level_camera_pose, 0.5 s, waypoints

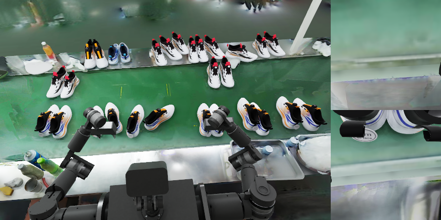R 297 1084 583, 8 98 17, 100 -8 1, 84. L -378 1091 553, 2 100 8, 100 -2 1, 86. Camera 1199, -1 83 56, 100 1 0
R574771396508598517600492501084 L406773388502600508600498501086

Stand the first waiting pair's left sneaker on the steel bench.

R567766431517590540599485493075 L438767421508593535599498484086
